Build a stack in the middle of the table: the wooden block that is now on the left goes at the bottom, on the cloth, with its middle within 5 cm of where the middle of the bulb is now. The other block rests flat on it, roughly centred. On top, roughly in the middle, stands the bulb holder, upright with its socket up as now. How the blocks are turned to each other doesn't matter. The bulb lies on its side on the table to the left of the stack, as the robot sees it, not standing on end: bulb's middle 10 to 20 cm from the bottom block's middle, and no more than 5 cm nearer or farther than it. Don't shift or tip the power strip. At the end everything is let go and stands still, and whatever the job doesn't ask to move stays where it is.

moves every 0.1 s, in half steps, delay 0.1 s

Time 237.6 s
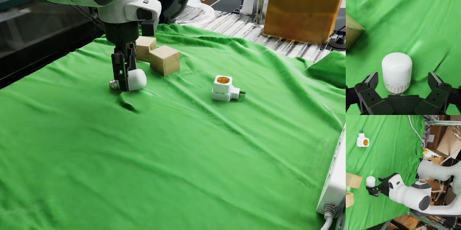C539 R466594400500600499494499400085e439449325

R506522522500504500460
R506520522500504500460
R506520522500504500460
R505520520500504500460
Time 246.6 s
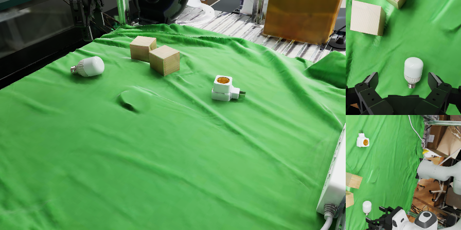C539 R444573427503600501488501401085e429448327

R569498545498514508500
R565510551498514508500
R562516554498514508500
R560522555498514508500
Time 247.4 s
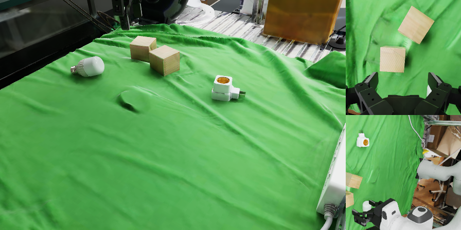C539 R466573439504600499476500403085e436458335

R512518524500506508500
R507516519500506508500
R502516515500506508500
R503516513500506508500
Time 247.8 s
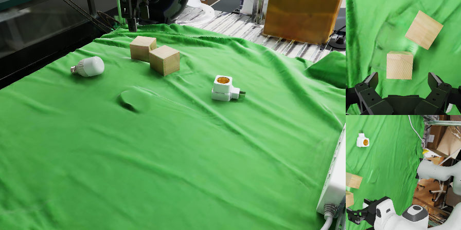C539 R470575442504600500474501403085e438462338

R503516511500506508500
R503518511500506508500
R502516509500506508500
R500512508500506508500
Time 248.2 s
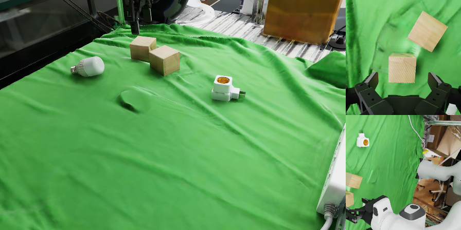C539 R471578443504600499473500404085e438464340

R496506507500504508500
R494502507500504508500
R493500504500504508500
R493500504500504508500
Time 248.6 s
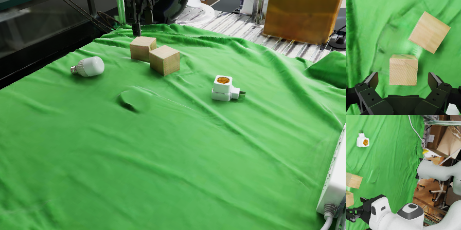C539 R472579444503600499472500404085e439465340

R495500503500502506500
R497500503
hold
hold
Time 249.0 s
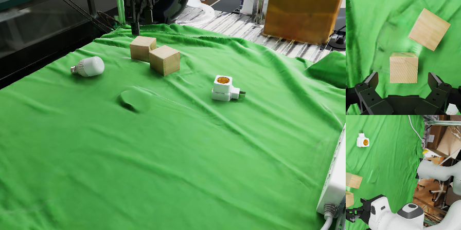C539 R471579444501600499471499404085e439466341

hold
hold
hold
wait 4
R500524500500502500500
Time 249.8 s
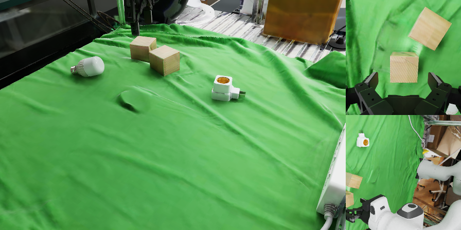C539 R471579444500600499471499404085e439466341

R499548504
R499566504
R500576508
R501570511
R503560511
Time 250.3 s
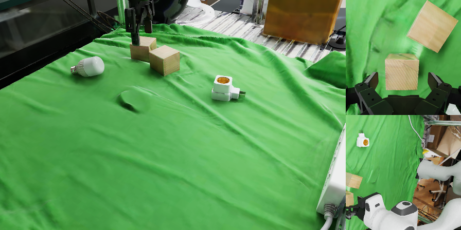C539 R471587443499600498471498404085e440470343

R503542511
R503530511
R503516511
R502508509
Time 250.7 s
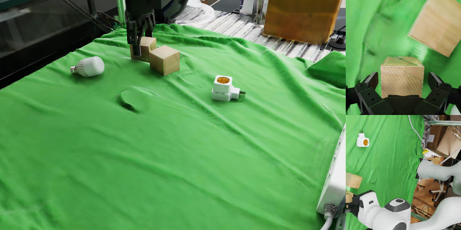C539 R471594443499600497471497404085e441474345

R502504507
R500504506
R500504506504504499460
R500504506504504499460
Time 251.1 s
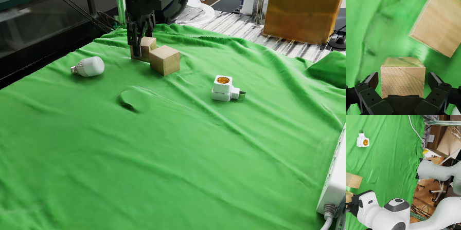C539 R471595443499600498471497404084e441474345

R501504504504504499460
R501504504502502499460
R499504502502502499460
R499504502502502499460
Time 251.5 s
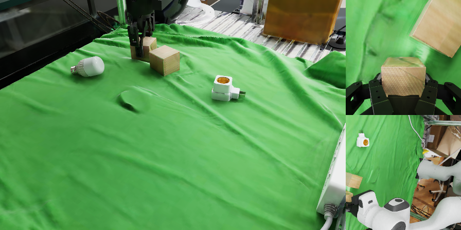C539 R471595444499600499471498404057e441474345

R500504500501502498460
R499504498
R499504498
R499504498
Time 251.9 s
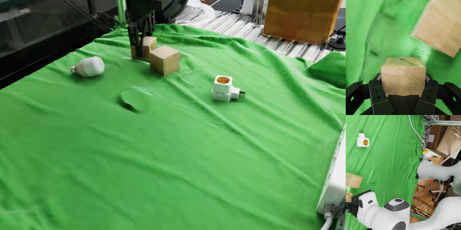C539 R471595444499600499470499405057e441474345

R499504498
R497476495
R498448493
R498402493
R498358491
R494328469
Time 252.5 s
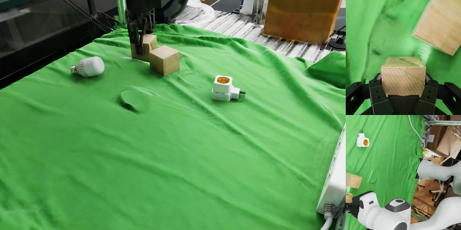C539 R471592445500600500470500405057e440472344

R493358465
R489362441
R485400415
R481428393
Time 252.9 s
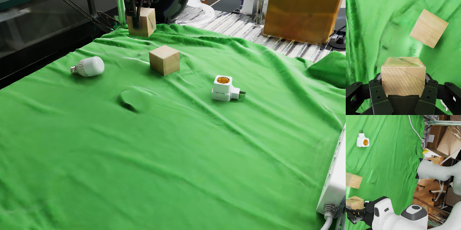C539 R471573444500600501470501405057e439462338

R481444377
R488456399
R489472402
R489486402
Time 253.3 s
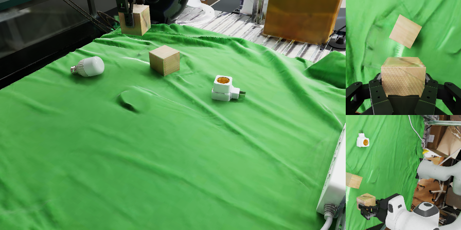C539 R468568432500600499469499405057e436453330

R487498393
R489494410
R490504413
R491512417
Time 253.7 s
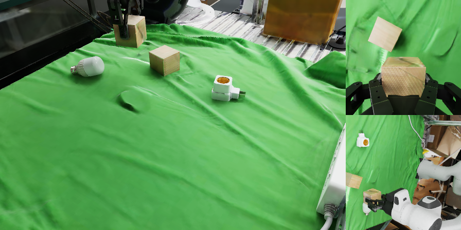C539 R466571421500600499468499405057e435447325

R492524413
R494514428
R497522435
R499524448
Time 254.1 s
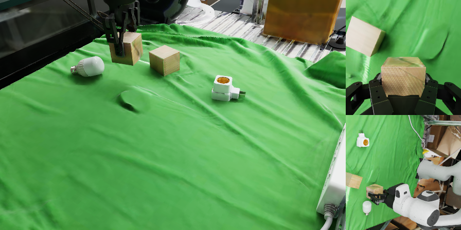C539 R464579411500600499468498405057e435446323

R502526455502494499490
R503526459502494499490
R504516468500494500490
R508516479500494500490
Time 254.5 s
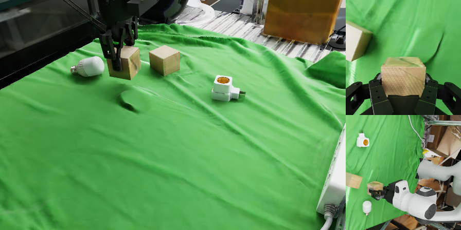C539 R463585405500600499467499406057e435446322

R509514488500494500490
R510514494500492500490
R510514494500492500490
R510512494500494500490
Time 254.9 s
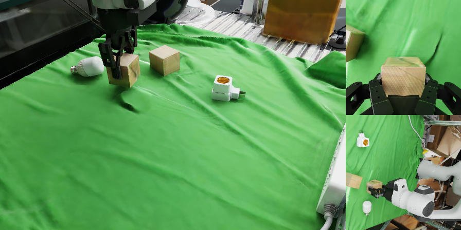C539 R463588403500600499467499406057e436446323

R509510496500494500490
R509510496500494500490
R511506497500494500490
R511500497500494500490
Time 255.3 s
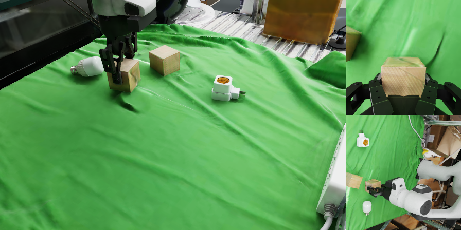C539 R463592403499600499467499406057e436448325

R511496499500494500490
R511492499501494498490
R511490499501494498490
R511490499501494498490
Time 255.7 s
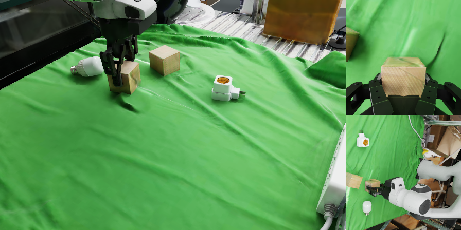C539 R463593403499600499467499406057e437448326

R511490499500494500490
R509490498500494500490
R506490500
R504490501
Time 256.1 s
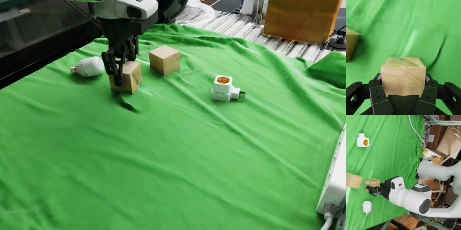C539 R464593403500600499469499405057e437448326

R502490501
R500490500
R500492500
R498494499
